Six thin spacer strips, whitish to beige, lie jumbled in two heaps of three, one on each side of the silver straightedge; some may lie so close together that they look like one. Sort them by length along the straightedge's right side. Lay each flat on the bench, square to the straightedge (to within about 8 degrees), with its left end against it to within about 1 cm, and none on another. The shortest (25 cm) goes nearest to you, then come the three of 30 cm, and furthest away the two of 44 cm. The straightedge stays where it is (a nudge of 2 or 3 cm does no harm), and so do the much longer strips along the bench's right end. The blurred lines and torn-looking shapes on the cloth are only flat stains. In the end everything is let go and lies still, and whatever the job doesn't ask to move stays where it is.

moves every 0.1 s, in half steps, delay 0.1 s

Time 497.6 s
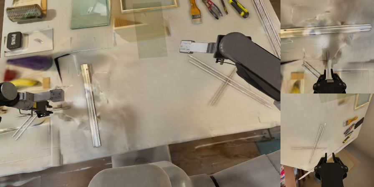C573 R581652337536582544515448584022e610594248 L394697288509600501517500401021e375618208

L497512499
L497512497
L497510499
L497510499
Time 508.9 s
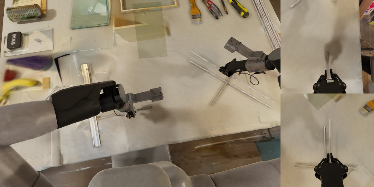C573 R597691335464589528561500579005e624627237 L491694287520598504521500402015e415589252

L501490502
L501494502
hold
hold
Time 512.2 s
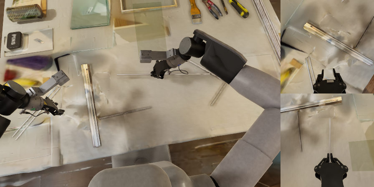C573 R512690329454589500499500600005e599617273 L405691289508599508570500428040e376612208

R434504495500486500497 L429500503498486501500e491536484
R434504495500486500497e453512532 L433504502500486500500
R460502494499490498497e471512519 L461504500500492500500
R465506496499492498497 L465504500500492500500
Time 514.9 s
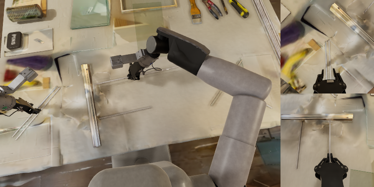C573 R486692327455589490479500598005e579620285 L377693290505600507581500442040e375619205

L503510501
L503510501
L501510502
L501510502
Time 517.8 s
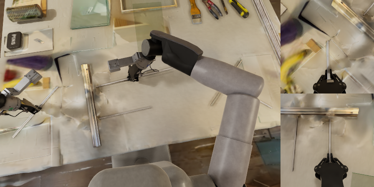C573 R485698327461592491478500597005e574620287 L377700291504600509581502441016e375621205

L501500502500500500489
L501500502500500500493
hold
R500494500 L500494500502500499489
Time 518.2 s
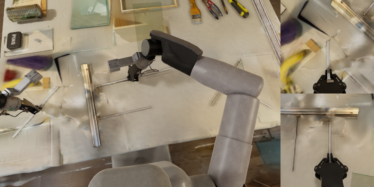C573 R485698327461592491478500597005e574620287 L378700291504600508581501441010e375621205

R500490500 L500488500500500500489
R500482500 L500480500500500500490
R500476500 L499476503500500500490
R498470501 L499474503500500500490
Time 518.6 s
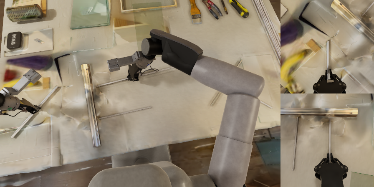C573 R485696327461592491478500598005e574619287 L378697291505600508581501441010e375621205

R498470501 L499470503
R497480499 L499480503
R500490500 L499492503
R499496498
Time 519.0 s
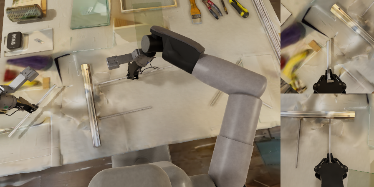C573 R485692327461592491478500598005e574618286 L378693292505600508581501441010e375620205

R499496498
R499496498
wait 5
R500514500499500503496
R501530502499500507496
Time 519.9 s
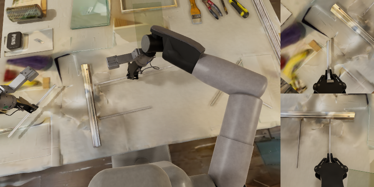C573 R485692327461592491478500597005e575618286 L378693292504600508581501441010e375620205

R501536502499502503496
R499530498500502496496
R492518497
R488514499
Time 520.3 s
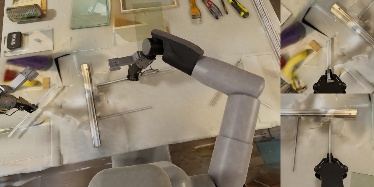C573 R485697327460591491478500598005e575620287 L378693292504600508581501441010e375620205

R491510500
R491506500
R494504501
R496504502
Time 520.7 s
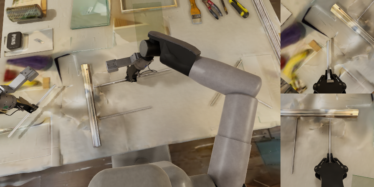C573 R483698327461591491478500598005e573621287 L378693292504600508581501441010e375620205

R499504503500500500514
R501504502500500500512
R501504502500500500509
hold
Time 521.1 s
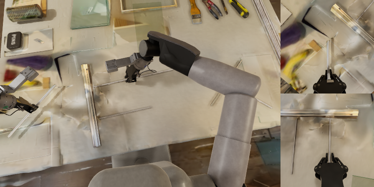C573 R483699327460591491478500598015e573621287 L378693292504600508581501441010e375620205

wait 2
R500492500
R500482500
R500464500
R497450499
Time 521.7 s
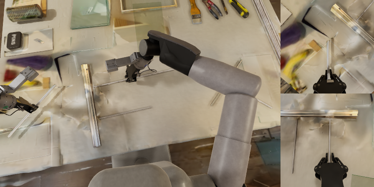C573 R483697327461592491478500598015e573620287 L378693292504600508581501441010e375620205

R498464501
R498484501
hold
hold
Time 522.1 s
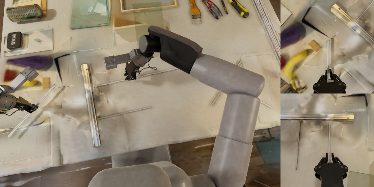C573 R483692327461591491478500598015e574617286 L378693292504600508581501441010e375620205

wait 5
R520498500501496497506 L515496500500502500491
R538496502500494496506 L529492502500506500491
R558494507502494495500 L548490505502510499491
R565496508504492494500 L556488508502510499491
R569498508503492492500 L559492509500512500491
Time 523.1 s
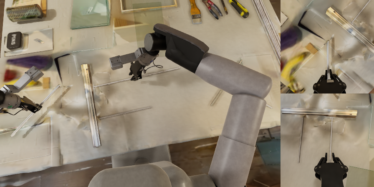C573 R491691327464593490474500596021e577616285 L384692292505600508579501439010e375619206

R569500508503492492500 L561496508500512500491
R569500508504490494500 L560500506500512500491
R570500506504490494500 L560500506500512500491
R570502506503492492500 L560500506500512500491
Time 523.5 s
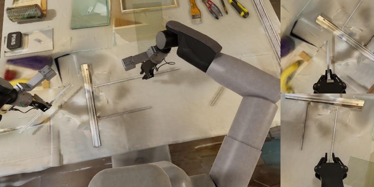C573 R506690328470595489466500594021e584613282 L397691293506600508574501432010e376617210

R569502506501492493500e523478483 L560500506500512500491
R569500506502492495500e520476482 L560500506500512500491e509478525
R572498509505492491500 L560500506500512500491e510476526
R571500507505492491500 L555500506501512502491
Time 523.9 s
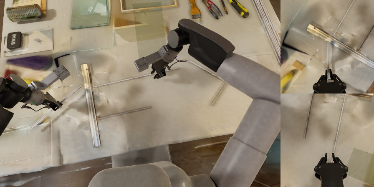C573 R520691329475596489460500592021e589610278 L409691295507600507568500427010e377615215

R568500505504492494500 L557500505500512500491
R570500506502492495500 L559500504500512500491
R570500506504490494500e518482481 L559500504500512500491
R569502508504492494500e515478480 L561502503500512500491
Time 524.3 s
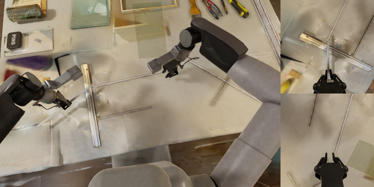C573 R533691330480597489453500589021e594609275 L420691296507600507562501422010e379612221

R569498508504492494500 L560502506500512500491
R571500507505492491500 L560500506500512500491e519476537
R572500509506492493500 L559500504500512500491e521474537
R570500506504492494500 L555500506501512502491
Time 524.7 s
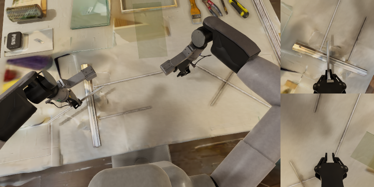C573 R547691331485599491447500585021e598607271 L431691297508600506556500417010e382610228

R570500506504492494500 L559500504500512500491
R569500506504492494500 L561500503500512500491
R570500506504492494500 L559500504500512500491e529476540
R571500507504492494500 L560500506500512500491e533470540
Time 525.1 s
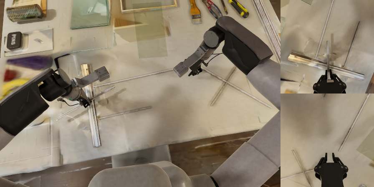C573 R559691331489599493442500582021e602608267 L442691298508600505551500414010e385608234

R571500507505492496500 L554500508501512502491
R570500506505492496500 L556500508500512500491
R570500506504494494500 L560500506500512500490
R570500506504492494500 L560500506500512500491e541474537
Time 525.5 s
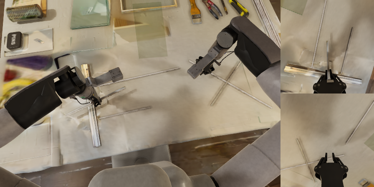C573 R575691333494600495437500577021e607609263 L454691299508600504543500410010e393604242

R570500506506492493500 L560500506500510500491e546466534
R571500507506492495500 L552498509501510502491
R569500506505492496500 L554500508501512502491
R570502506505494496500 L560500506500512500491
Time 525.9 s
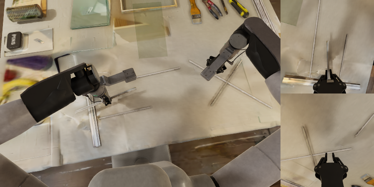C573 R587691334498600498432500573021e610610260 L464691300508600503537500407010e400600248

R570502506505492496500 L562500505499512498491e552474527
R570500506506492495500 L561500508501510497491e556466523
R569500506506492495500 L553498511503510503491
R541500503 L531500506501506502491
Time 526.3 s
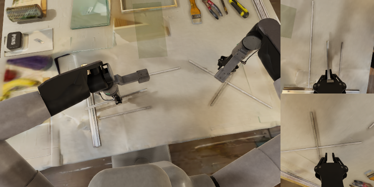C573 R602691335502600502426500568021e613612257 L477691301508600503529500404010e411596254

R537502503504498498500e510518493 L532502503500506500491
R542502505503496497500e509518491 L534506502499506498491e542476510
R545506502501496497500 L540506502499508498491e550470508
R527504501 L514502507
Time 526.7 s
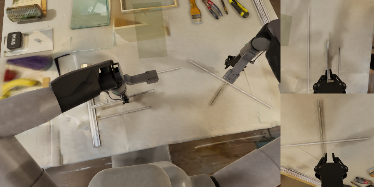C573 R610691335504600504424500565021e615614255 L484692302509600502525500403010e417593257

R521504502502498499500 L514504502
R521504502 L516506502500502500490
R522504501502498499500 L519506503e531482501
R521504502 L518504501500504500491e530478499
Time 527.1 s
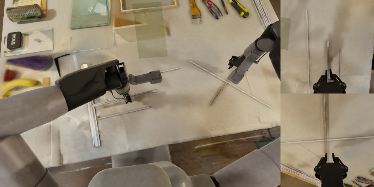C573 R613691336504600505423500564021e615615255 L487693302509600501523499403010e422591258

R518504501502498499500 L509502505
R516504502 L510504502
R513504501 L512504501499502498491
R516504502501498497500 L513504501
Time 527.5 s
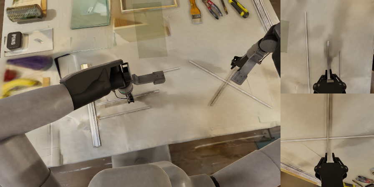C573 R616692336504600506423500563021e616616254 L489693302508600502522500402010e426589258

R512502501 L511502500e511494500
R504502500 L506502499e508494499
hold
hold
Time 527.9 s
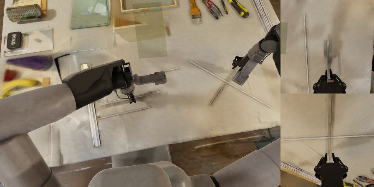C573 R617692336505600506422500563021e616616254 L490694302509600501521499402010e427589258

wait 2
R502506499
R502512499
R502512499
R501512497
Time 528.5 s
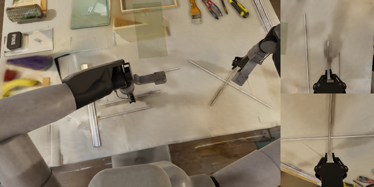C573 R618694336505600507422500563021e616616254 L490694302509600501521499402010e427589258

R502514499
R499514498
R499514498
R499514498
